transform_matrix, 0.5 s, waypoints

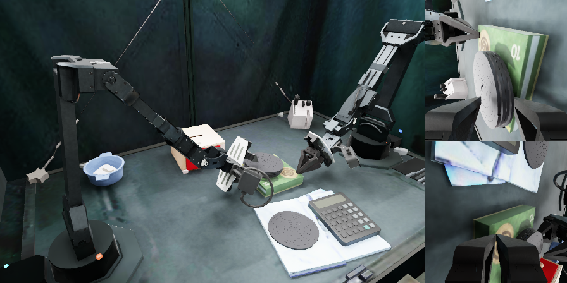R -8 -134 39, -2 77 -64, -2 64 77, 0. L 58 -7 55, 10 -87 -48, -5 47 -88, 38. Camera -478 415 509, 77 -42 -48, -48 -88 -1
right matrix: -1.000 -0.019 -0.016 -0.008 -0.025 0.635 0.772 -0.134 -0.004 0.772 -0.635 0.039; gripper: 0.000
left matrix: -0.993 -0.053 0.104 0.058 -0.116 0.474 -0.873 -0.007 -0.003 -0.879 -0.477 0.055; gripper: 0.038

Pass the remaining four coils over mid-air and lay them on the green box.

left matrix: -0.993 -0.058 0.100 0.052 -0.116 0.535 -0.837 0.038 -0.005 -0.843 -0.538 0.074; gripper: 0.042
